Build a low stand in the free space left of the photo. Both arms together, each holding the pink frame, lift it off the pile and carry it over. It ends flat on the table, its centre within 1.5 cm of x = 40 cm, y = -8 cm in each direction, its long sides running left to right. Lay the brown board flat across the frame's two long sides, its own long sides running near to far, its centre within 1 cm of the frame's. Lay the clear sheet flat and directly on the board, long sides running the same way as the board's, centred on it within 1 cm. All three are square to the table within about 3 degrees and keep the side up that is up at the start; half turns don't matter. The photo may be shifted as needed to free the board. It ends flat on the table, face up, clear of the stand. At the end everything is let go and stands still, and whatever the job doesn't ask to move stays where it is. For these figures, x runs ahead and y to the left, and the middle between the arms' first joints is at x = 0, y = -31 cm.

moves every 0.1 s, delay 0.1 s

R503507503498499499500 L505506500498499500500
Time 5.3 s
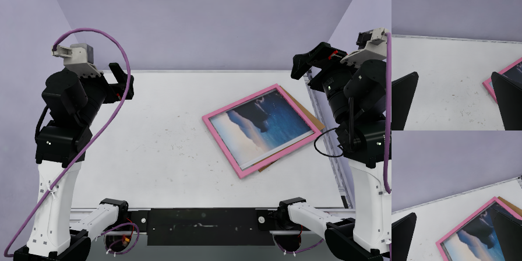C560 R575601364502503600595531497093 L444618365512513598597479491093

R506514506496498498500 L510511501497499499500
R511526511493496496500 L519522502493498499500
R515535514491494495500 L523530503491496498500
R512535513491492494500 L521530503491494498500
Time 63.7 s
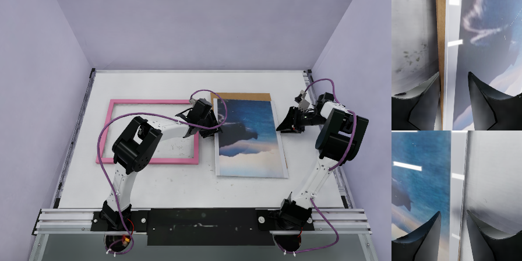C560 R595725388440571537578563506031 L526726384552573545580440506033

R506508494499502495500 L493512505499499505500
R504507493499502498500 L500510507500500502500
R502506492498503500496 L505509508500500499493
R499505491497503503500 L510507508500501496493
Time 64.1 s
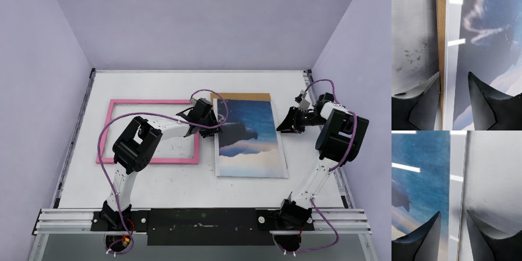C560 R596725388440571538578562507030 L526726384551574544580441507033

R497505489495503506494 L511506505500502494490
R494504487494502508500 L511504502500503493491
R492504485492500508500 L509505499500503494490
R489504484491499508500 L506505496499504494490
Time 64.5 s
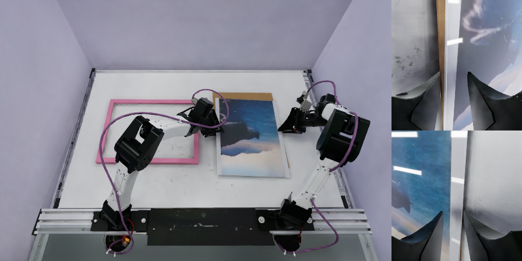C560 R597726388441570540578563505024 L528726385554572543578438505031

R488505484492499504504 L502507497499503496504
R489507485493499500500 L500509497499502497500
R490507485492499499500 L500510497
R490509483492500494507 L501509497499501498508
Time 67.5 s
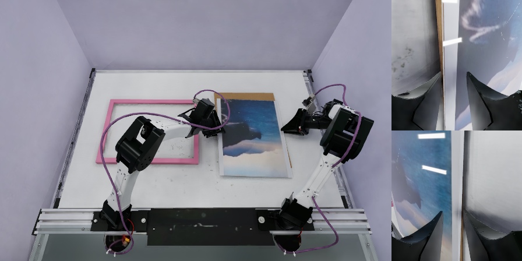C560 R600725388428557539564577503025 L529726384558569544576435503028

R460475488491499525500 L503503487496506472500
R458474488491499525500 L505504486496506477500
R456474488491499524500 L507505486496506481500
R455475488491499524500 L509504487497506486500
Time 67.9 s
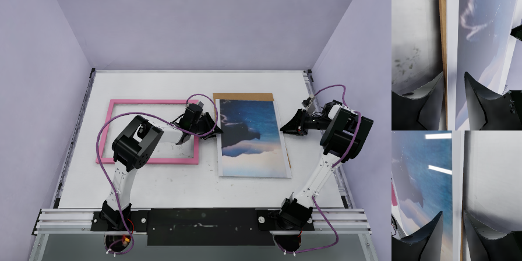C560 R598725387426555539561579503025 L528726384573553543557418503024

R452475487491499524500 L511503487498506490500
R452474488492498523495 L512502487498507493500
R455473489493499521495 L512502487499507495500
R454473488493498521495 L513501487499507495494
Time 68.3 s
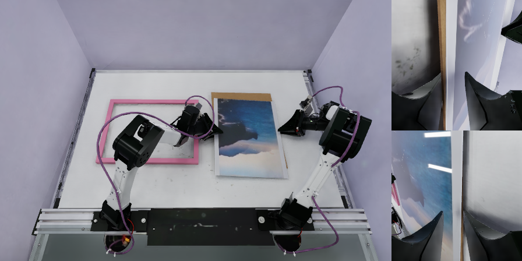C560 R596725387425553539558581502023 L528726383576550543553415504025

R452472487492498521500 L514500487500507495494
R454473487492497521492 L513499489500506495488
R456474487492497520493 L513497490501506496489
R459474487492497519488 L512496492502505496483
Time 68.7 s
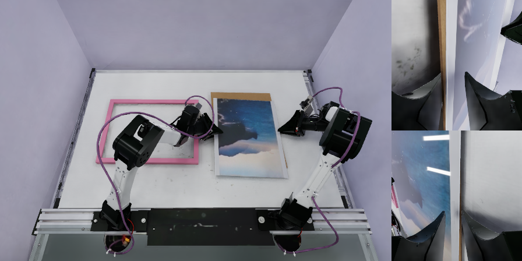C560 R596726387426553541559581503018 L528726383576550543553415505025

R461475487491497519491 L512494494502505496483
R462475487491497519494 L511493495502505497483
R461473487491497520493 L511492496503505497490
R462473487491497520494 L511491497503504497490
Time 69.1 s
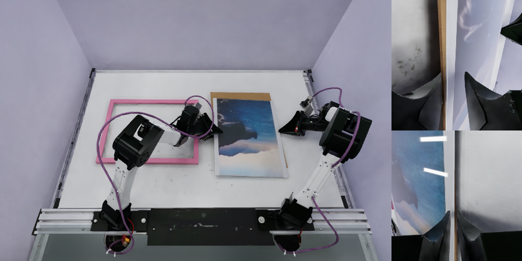C560 R597727388427554541561579504006 L528726383576550543553415505024

R462473487491497520495 L511491497503504497490
R462473487492497520495 L511491497503504497490
R462473487491497520495 L511491497503504497490
R462473487492497520495 L511491497503504497490
R462473487491497520495 L511491497503504497490
R462473487491497520495 L511491497503504497490
R462473487491497520495 L511492497503504497490
R462473487492497520495 L511491497503504497490
R462473487491497520514 L511491497503504497490
R462473487491497520505 L511491497503504497490
R462473487491497520500 L511491497503504497490
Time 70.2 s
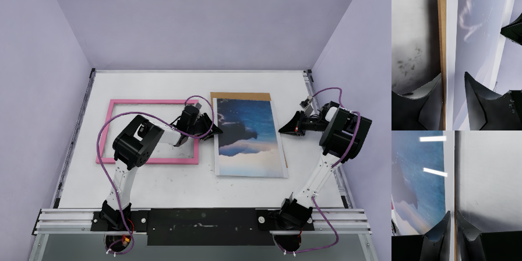C560 R596726388426553541559580504016 L528726383576550543553415505024

R464476487491497517494 L511491497503504497490
R464475487491497518500 L511491497503504497490
R464475487491497518500 L511491497503504497490
R463475487491497519500 L511491497503504497490
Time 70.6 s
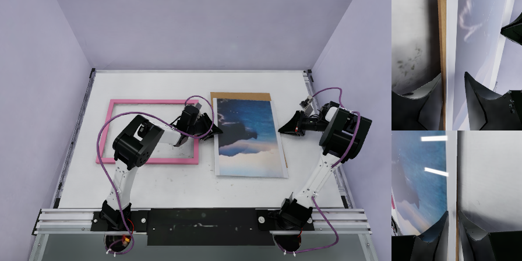C560 R596727387426554541560580504011 L528726383576550542553415505024

R463475487491497519500 L511491497503504497490
R463475487491497519500 L511491497503504497490
R465476488492497517515 L510492497503504498514
R467476488492498515515 L509492498503504500500
R473480489492498510517 L506494499503503505506
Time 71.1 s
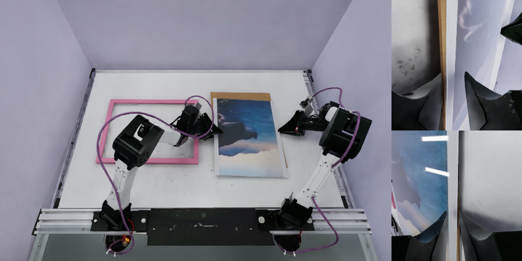C560 R595725387425551541558582504025 L529725383577548542552415504035

R482488491493499502506 L500500500502501511495
R490492492495499495500 L496503501502500516500
R497497494496500489500 L493502502502500518500
R503500495497500485500 L489504503502499520500
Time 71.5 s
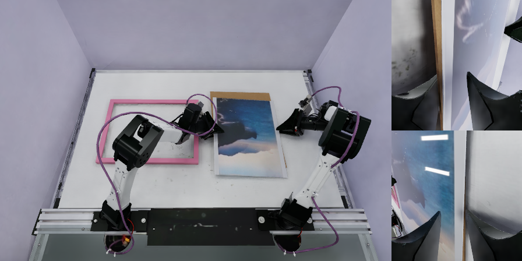C560 R594725387426553540559580503031 L529726383573555541558419504030

R507502496497501483500 L486506503502498521500
R509503496498501485500 L484506503502498520500
R510504497498502486500 L482507504503498518500
R509504496498502488500 L480508504503498516509
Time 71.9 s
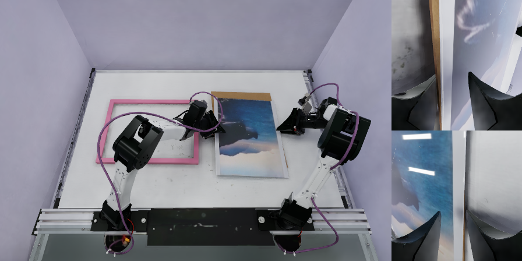C560 R596725387433562540569573502031 L530726383566564540568427505034

R508505496498503489500 L479508505503498516500
R510506495497505487500 L476511505503498518500
R512508495497506485500 L474512505503498521500
R514509494496508483500 L471515505502498523500
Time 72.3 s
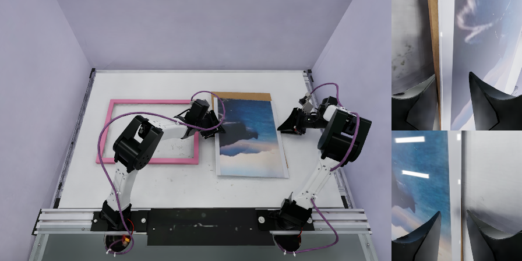C560 R596725387437565542572569501030 L529726383563566539571430505036

R516511494496509482500 L469517507503498525500
R516511494496508483500 L468517512503498523500
R515511494495507485500 L468517516503498522500
R513509493495506488500 L471516522504498518500
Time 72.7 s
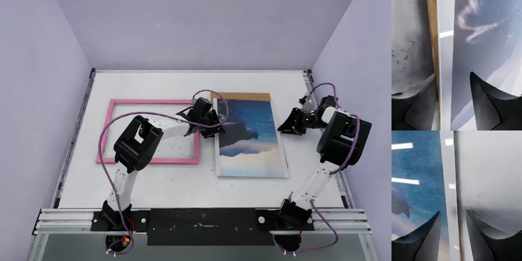C560 R597725387446571545579562498030 L528725382557573538578437505038

R510508492495505491500 L475516526504498515500
R506507491496504494500 L480517525505498512490
R502507491496503497500 L484515524505497508490
R499506491496503500500 L488513522505497505490
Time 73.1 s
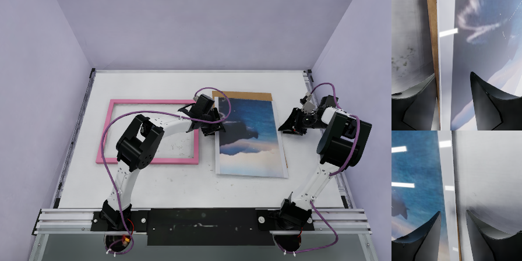C560 R598725387448572546580560496030 L529725384556575536579439503039

R496506490496502502500 L492511522505496503490
R493505489496502505500 L496510521505497501490
R490505489496502507500 L499508520505497499490
R488505486495501509493 L499507515505498498490
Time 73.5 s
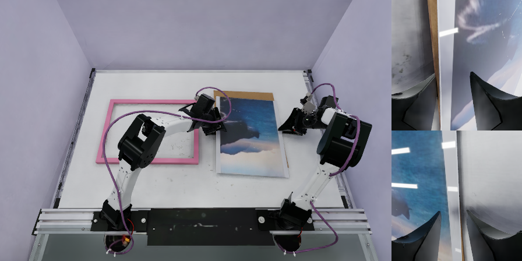C560 R598725388448571547579561496030 L530726385557574536578438503038

R486505484493500511493 L500507511504499497490
R486506482492499509494 L497508508503500497490
R483505481491498510500 L496508506503500497490
R484507482490498505505 L492511508503499499490
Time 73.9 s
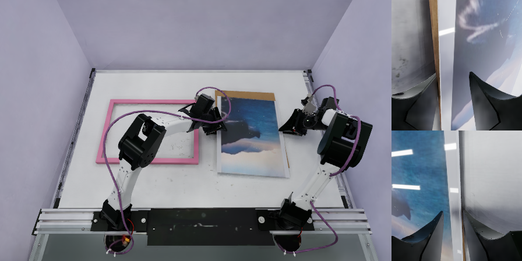C560 R598726387448570548579562495024 L531726386561571536576435502036

R485508482490499501505 L490513509502498502490
R484510482490499496509 L491512509503497502504
R484512481489499491506 L492510508503498501500
R481513479488499489508 L495508508503498500508
